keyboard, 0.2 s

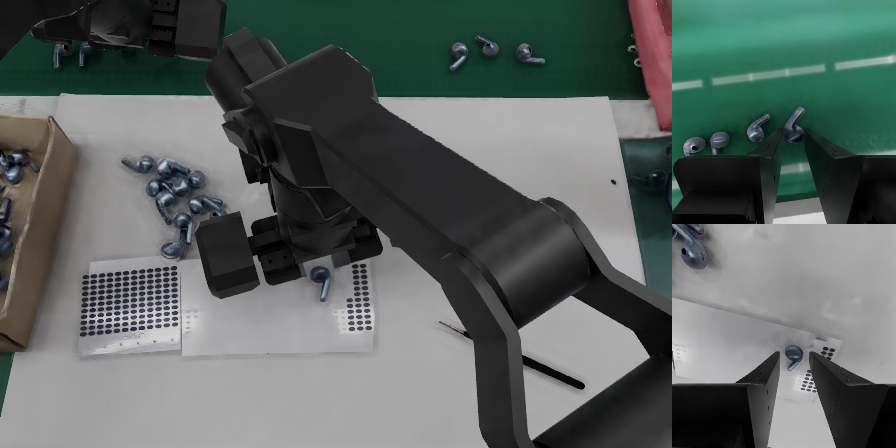R -15 581 229, 0 100 0, 96 0 29, 27. L -198 592 498, 6 88 46, 99 0 -14, 16. Camera 630, 0 91 42, 100 0 0

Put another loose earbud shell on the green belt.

R> f5 L> f10 x7
